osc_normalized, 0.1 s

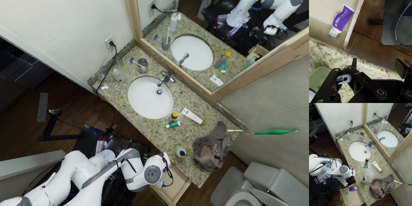R 351 165 98, 2 0 -100, -100 0 -2, 78. Camera 293 329 1001, -8 22 -97, 94 34 0

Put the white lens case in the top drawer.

[-0.096, 0.343, 0.059, -0.017, -0.040, 0.103, -0.78]
